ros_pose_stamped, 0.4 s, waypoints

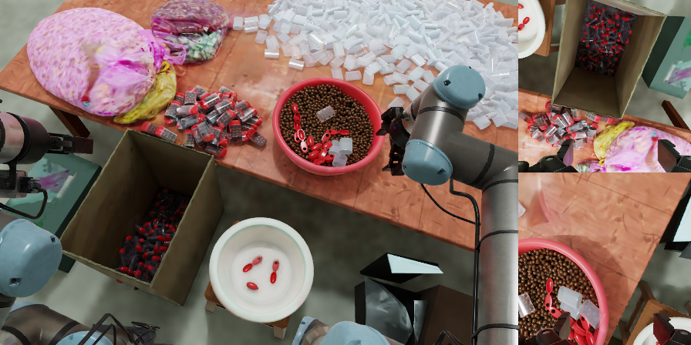R 500 -312 252, 14 8 -99, -98 -13 -15, 88. L 377 357 407, 45 -1 -89, 0 100 -1, 88. Camera 51 -22 1014, 44 1 -90, 6 -100 2
right_pose: {position: {x: 0.5002, y: -0.3125, z: 0.2525}, orientation: {x: -0.752, y: 0.654, z: -0.030, w: 0.076}}
right_gripper: {position: 0.0876}
left_pose: {position: {x: 0.3771, y: 0.3573, z: 0.4067}, orientation: {x: 0.000, y: 0.973, z: -0.003, w: 0.230}}
left_gripper: {position: 0.0876}

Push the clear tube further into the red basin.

right_pose: {position: {x: 0.5317, y: -0.2621, z: 0.1724}, orientation: {x: -0.922, y: 0.386, z: -0.012, w: 0.019}}
